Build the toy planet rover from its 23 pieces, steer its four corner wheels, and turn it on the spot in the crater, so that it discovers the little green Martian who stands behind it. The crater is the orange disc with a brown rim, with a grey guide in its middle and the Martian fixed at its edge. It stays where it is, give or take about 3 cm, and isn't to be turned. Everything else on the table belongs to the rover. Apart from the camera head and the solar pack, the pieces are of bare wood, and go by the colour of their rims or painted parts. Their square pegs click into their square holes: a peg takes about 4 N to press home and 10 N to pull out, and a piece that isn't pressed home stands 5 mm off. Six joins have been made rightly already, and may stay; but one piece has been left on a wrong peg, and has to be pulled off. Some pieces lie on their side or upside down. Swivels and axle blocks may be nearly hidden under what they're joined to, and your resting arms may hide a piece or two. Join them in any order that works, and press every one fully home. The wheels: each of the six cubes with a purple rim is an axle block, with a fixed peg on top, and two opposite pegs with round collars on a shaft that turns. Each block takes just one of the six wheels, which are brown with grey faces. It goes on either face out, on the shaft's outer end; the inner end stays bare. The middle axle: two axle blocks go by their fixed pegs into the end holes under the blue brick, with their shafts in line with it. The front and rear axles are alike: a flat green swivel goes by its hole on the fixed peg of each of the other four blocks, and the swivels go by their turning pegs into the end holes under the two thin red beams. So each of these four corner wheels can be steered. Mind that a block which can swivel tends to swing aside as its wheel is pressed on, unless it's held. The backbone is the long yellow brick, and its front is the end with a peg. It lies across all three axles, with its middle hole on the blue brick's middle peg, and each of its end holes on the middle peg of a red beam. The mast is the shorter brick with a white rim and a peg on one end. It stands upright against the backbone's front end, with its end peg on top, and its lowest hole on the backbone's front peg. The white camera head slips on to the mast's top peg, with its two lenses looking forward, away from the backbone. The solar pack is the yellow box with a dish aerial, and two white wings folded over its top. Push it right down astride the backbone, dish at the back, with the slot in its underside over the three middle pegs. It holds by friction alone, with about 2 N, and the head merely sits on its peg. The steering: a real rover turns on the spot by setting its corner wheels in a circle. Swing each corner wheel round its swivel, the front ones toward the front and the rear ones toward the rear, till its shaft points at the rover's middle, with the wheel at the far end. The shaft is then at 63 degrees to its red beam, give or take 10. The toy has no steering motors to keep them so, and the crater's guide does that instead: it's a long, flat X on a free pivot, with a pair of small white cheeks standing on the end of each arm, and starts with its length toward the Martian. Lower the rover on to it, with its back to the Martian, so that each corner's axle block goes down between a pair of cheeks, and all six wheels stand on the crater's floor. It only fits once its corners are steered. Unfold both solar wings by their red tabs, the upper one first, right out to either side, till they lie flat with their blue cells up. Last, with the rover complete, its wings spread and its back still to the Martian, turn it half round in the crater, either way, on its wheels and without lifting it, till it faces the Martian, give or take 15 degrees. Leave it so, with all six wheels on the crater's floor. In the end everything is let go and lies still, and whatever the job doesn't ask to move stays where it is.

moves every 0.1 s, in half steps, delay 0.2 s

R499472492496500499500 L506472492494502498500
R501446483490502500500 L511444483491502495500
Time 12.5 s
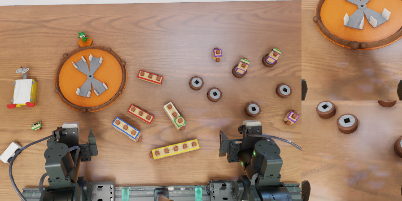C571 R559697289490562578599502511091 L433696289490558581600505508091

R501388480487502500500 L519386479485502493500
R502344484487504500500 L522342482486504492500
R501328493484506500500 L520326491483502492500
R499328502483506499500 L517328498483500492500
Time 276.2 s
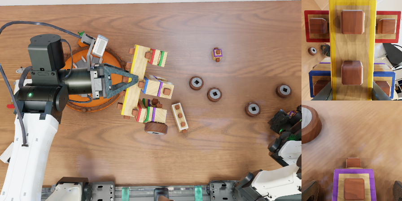C571 R618718307548563562580498440075 L485629306598513513518418445031

hold
hold
R500496503
hold
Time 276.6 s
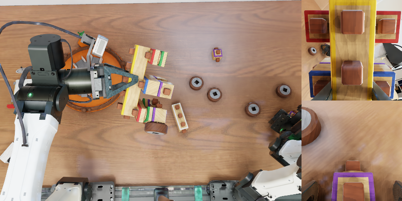C571 R618718307548563561580498440075 L485629306598513513518418445031

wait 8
R499498502502500501460
R499498502500500500460
R499500502500500500460
R500500500500500500464
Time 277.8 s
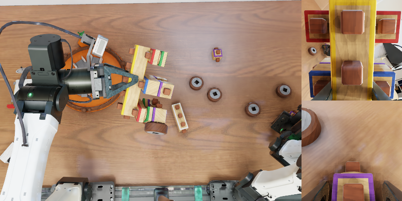C571 R618718307547563561580498440036 L485629306598513513518418445031

R499500502500500500470
R499500502500500500470
R500500500500500500470
hold
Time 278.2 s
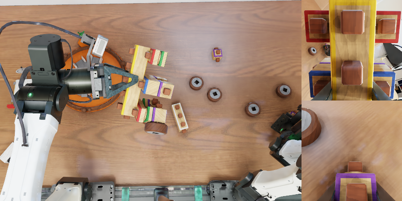C571 R618718308547563562580498441031 L485629306598513513518418445031

hold
R502488501
R502478501
R505454507500498497490
R508434512497498495490
R518430529479488488490
R528434545461478482490
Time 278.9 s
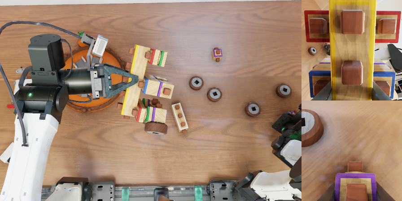C571 R617714307545567559581498441031 L485629306598513513518418445031

R534446557438462472490
R534454560425450466490
R526462554413440464490
R519468543409434466490
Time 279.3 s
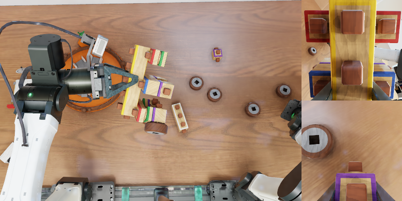C571 R620703316540580546589478460031 L485629306598513513518418445031

R513472536409430466490
R511476531412426469490
R505492527413424472490
R503506525410422475490
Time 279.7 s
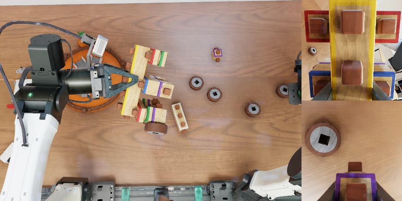C571 R620696322538591518591460510031 L485629306598513513518418445031

R500512523411420478490
R500512523410418482490
R498510522413420484490
R499510524416422487490
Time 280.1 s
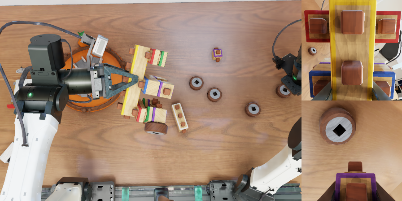C571 R617695327543590492573471562031 L485629306598513513518418445031

R499524517432438489490
R504536511446452491490
R508540499465472493490
R509542495477484494490
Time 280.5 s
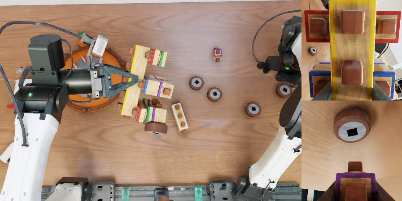C571 R616696332552583479546494589031 L485629306598513513518418445031

R509532495485492496490
R506528492487494497490
R503526490488496498490
R503526490488496498490
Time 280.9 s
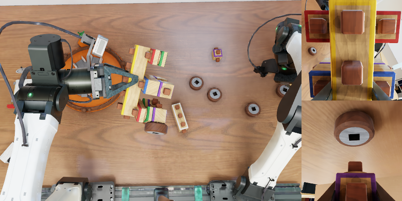C571 R617698332555580477541499591031 L485629306598513513518418445031

R503526490488498498490
R502526488488498498490
R500524490490498500490
R499516492493498499490
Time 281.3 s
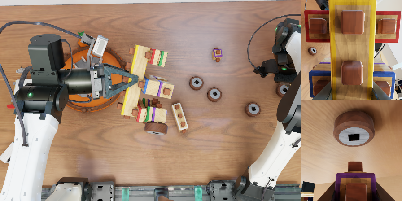C571 R617699332555580476540500592031 L485629306598513513518418445031

R499508494
R500504497
hold
hold
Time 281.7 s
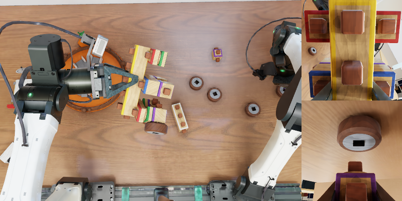C571 R617701331556579474539503592031 L485629306598513513518418445031

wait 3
R504508501
R510516503502502497490
R512522502
R511524496
R509514495
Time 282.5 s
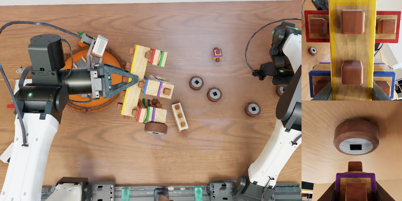C571 R617704332557578475539501592031 L485629306598513513518418445031

R507506495
R508498496
R508498496
R508498496
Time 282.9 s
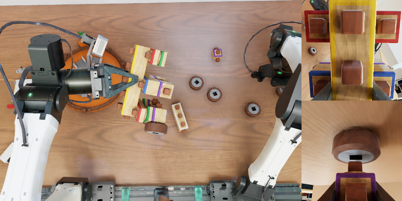C571 R618706332557578474539502592031 L485629306598513513518418445031

R508498496
R504498498
R504498498
R504498498
R504498498
R504498498
R504498498
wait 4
R500502500
R502506501
R502508501
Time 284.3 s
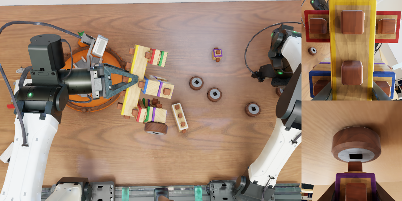C571 R618706332557578474539502592031 L485629306598513513518418445031

R501510498
R500508497
R500506497
R500504500
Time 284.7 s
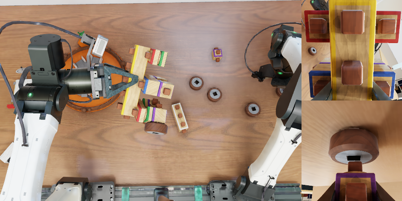C571 R618706332557578475539501592031 L485629306598513513518418445031

R500504500
R500504500
R500504500
R500504500
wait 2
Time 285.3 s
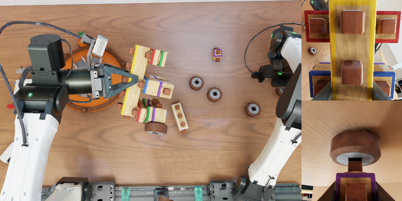C571 R618707332557578474539502592031 L485629306598513513518418445031

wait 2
R502500501
R502502501
R499504502
R499506502
R499506502
R499506502
R499506502
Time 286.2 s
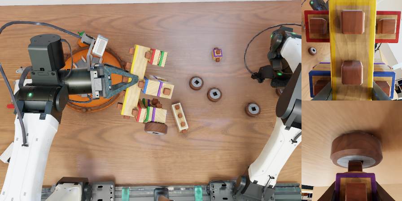C571 R618707332557578474539502592031 L485629306598513513518418445031

R500504500
hold
hold
hold
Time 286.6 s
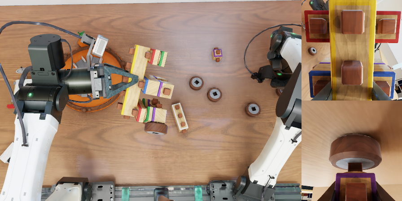C571 R618708332557578474539502592031 L485629306598513513518418445031

hold
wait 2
R498506496
R498512496
R495516496498500503490
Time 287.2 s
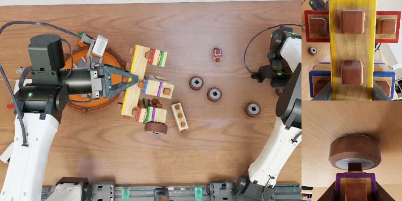C571 R619708332557578475539501592031 L485629306598513513518418445031

R494518495495500506490
R489522494495500509490
R488528493495502509490
R483532492496502512490
R480538489494502513490
R479542488495502516490
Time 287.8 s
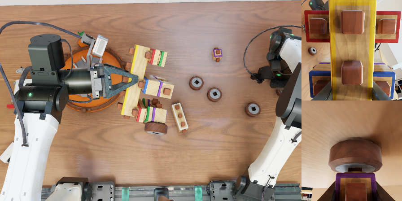C571 R619709332557578474539502592031 L485629306598513513518418445031

R477546487494502518490
R476548486494502518490
R472554483492502519490
R471558482493502522490
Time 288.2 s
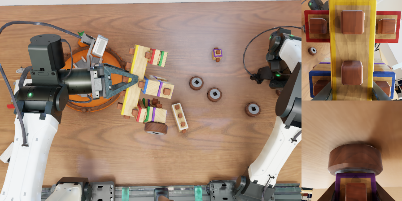C571 R618710332557578474539502592031 L485629306598513513518418445031

R469562481493504522490
R469562481493504522490
R469560481493504522490
R469560481493504522490
R469560481493504522490
R469560481493504522490
R469560481493502522490
R469562481493502522490
R469562481493504522490
R472554483492502519490
R477548487494502518490
R483534489496502512490
R489522494497502508490
R495506496498500506490
R498490499499500502490
R497468498500504503490
R497444498502508504490
R491426483509528505490
R484416475518550504490
R470438451520580501490
R462458442525602494490
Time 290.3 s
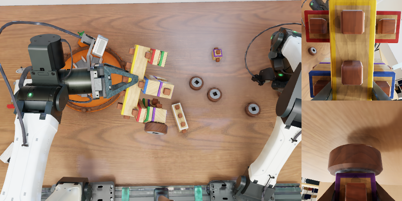C571 R617704325551577461546513588031 L485629306598513513518418445031

R458496441523606487490
R455526447516604482490
R460544463511578486490
R465558470503558492490
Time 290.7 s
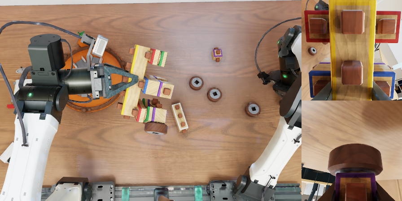C571 R613700314533577446581506558031 L485629306598513513518418445031

R475550483502536497490
R482538494504522498490
R487520497503514500490
R488510498502510501490
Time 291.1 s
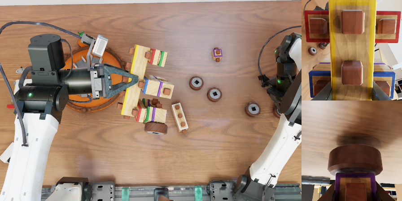C571 R609709310525576440592502540031 L485629306598513513518418445031

R488504498502508501490
R490504500502506501490
R490502500503506502490
R490502500503506502490
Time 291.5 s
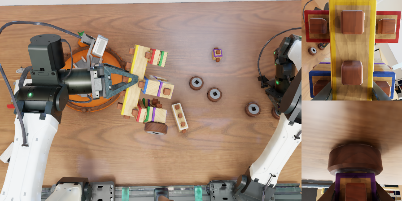C571 R609710310524576440592501539031 L485629306598513513518418445031

R490502500
R492500501
R494500501
R494500501
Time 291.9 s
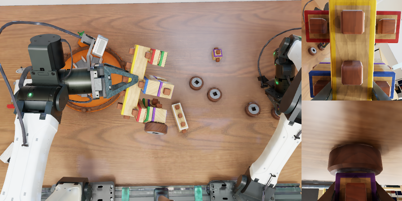C571 R609710310523576440593501537031 L485629306598513513518418445031

R494500501
R497500500
R501500498500500500490
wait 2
R500500500500500500524
R500500500500500500524
R500500500500500500520
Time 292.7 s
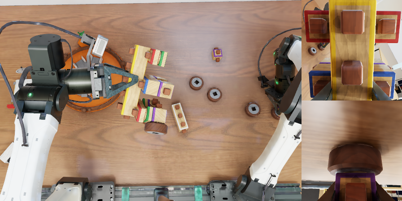C571 R609710310523576440593501537034 L485629306598513513518418445031

R504498501
R504498501
R504498501
R500486510
R498472519
R491436518508502503509
R485410516517504508509
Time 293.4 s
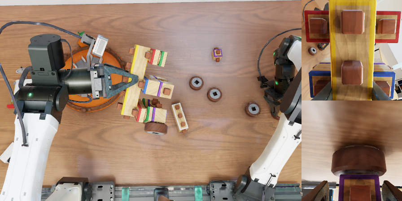C571 R608709310522576438593502536054 L485629306598513513518418445031

R471376485532506518514
R466344465548508523511
R458356441554510538508
R451396430551508551500
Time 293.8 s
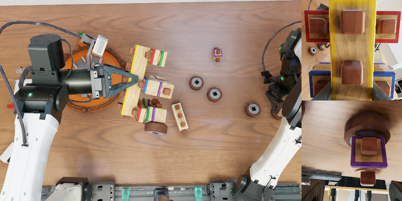C571 R605693307515583446595504532072 L485629306598513513518418445031

R446464449550504573500
R443504475554500589500
R452518506569498593500
R460510527587498590500
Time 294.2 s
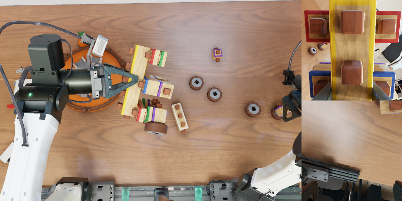C571 R601683295484594469594524525075 L485629306598513513518418445031

R477488545607500574500
R492472555620506562500
R514458557629512541500
R532446556631518525500
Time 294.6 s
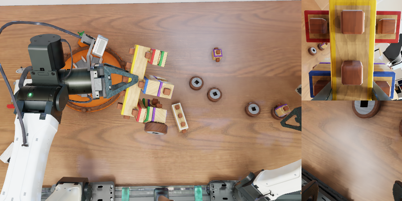C571 R601688296446584511581548533075 L485629306598513513518418445031

R550472547623522506500
R560500540616526492500
R547556522600526487500
R532596508585524486500
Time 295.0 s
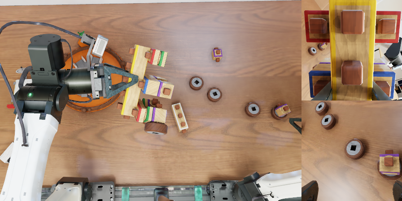C571 R609689300447558562584529545075 L485629306598513513518418445031

R510590497567522487500
R495568493557520486500
R496522499540514491500
R499496504527508495500
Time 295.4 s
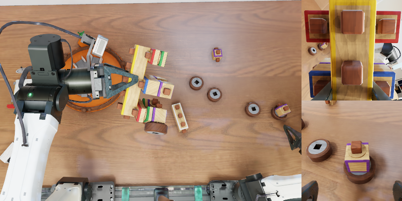C571 R612709299461537585592506540075 L485629306598513513518418445031

R505484507517504495500
R505486507512502497500
R503488505510502497500
R505490504508502499500
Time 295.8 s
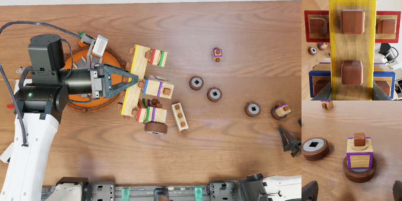C571 R612710299464530588593502538075 L485629306598513513518418445031

R503492502506502499500
R503496502
hold
hold
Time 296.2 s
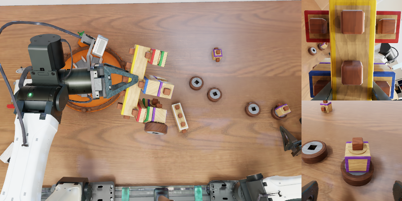C571 R612709299465528589593499537075 L485629306598513513518418445031

hold
hold
R497504510
R495508519
R485510534499500504500
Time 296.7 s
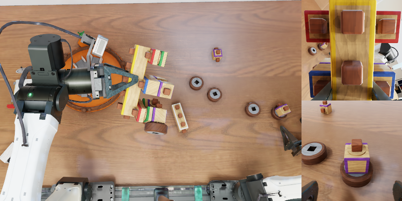C571 R613709300466527590593497537075 L485629306598513513518418445031

R476506547499500507500
R469500552497500513500
R469492552494502521500
R472490542493504525500
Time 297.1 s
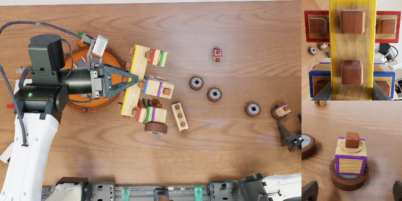C571 R612714306468528591592487537075 L485629306598513513518418445031

R474490533492504527500
R482490519491504524500
R488490511494502518500
R494488508494500511500
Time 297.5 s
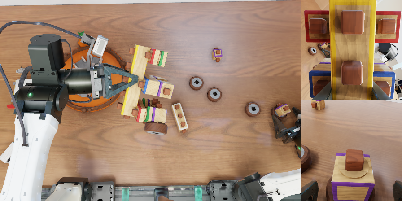C571 R609714311468527591593493535075 L485629306598513513518418445031

R495488506
R497488508
R498488509
R499490507
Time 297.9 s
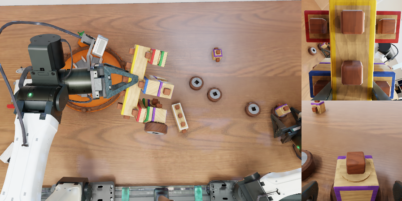C571 R608714311467527590594499535075 L485629306598513513518418445031

R502494504
hold
hold
R503500502
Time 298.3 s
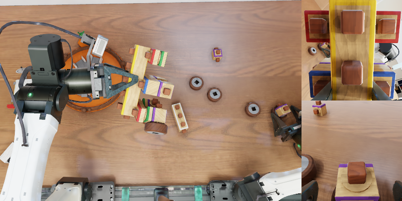C571 R608713312466527590594499535075 L485629306598513513518418445031

R503500502
hold
R504500501
hold
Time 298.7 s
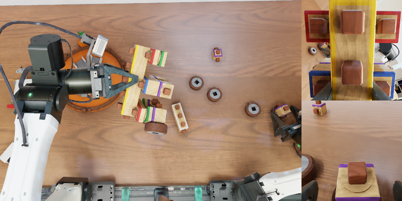C571 R608713312466527590594499535075 L485629306598513513518418445031

hold
hold
hold
R500500500501500498460
